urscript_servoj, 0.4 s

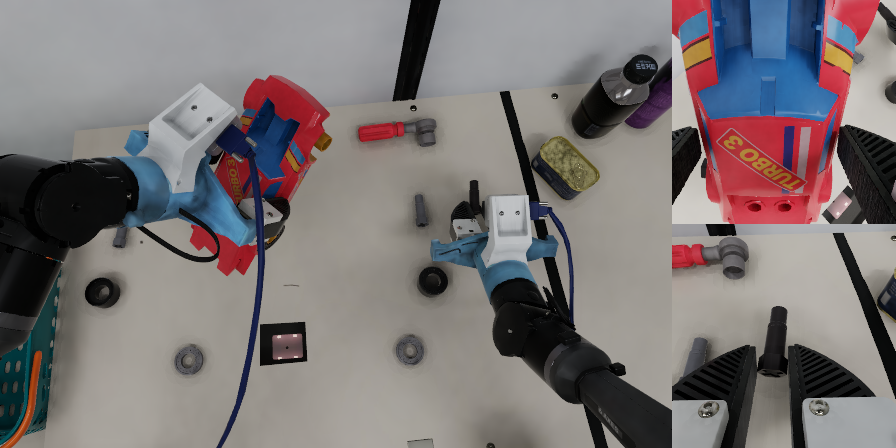R joints 8 92 -31 28 -24 -20, 400 -279 60, 81 -8 -57, -9 -100 2, 21. L joints -26 101 -101 -16 62 26, 409 41 228, 39 -44 -81, -73 -68 2, 93. Camera 169 -44 723, 33 -3 -94, -11 -99 -1
servoj([0.1351, 1.6016, -0.5339, 0.4938, -0.4232, -0.3534]) # right
rq_move(199) # right
servoj([-0.4555, 1.7609, -1.7668, -0.2813, 1.0823, 0.4573]) # left
rq_move(6) # left

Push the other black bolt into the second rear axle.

servoj([0.3443, 1.4658, -0.3398, 0.1251, -0.6866, -0.1438]) # right
rq_move(239) # right
rq_move(111) # left
